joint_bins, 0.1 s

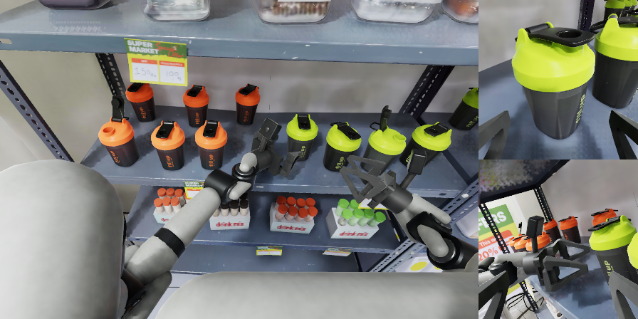R joints 38 19 31 -134 46 23 -64, 434 -198 133, 64 74 22, 76 -54 -37, 89. L joints -2 19 -32 -104 13 8 -18, 561 -81 74, 62 -78 -13, -78 -62 3, 89. Torso joints 688. Base. Camera 63 62 532, 70 -1 -72, 0 -100 1

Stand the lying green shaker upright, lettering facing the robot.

done
